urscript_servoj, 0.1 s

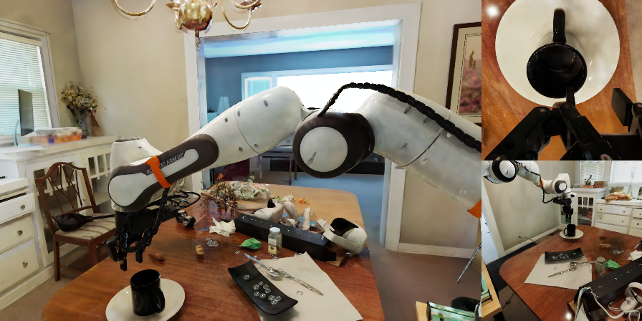R joints 7 57 -2 -59 0 123 14, 807 78 174, 11 -2 -99, 14 99 0, 44. Camera 223 552 592, 45 -87 -19, -89 -46 -1
servoj([0.1262, 0.9950, -0.0400, -1.0213, -0.0052, 2.1498, 0.2383])
rq_move(127)

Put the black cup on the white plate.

halt
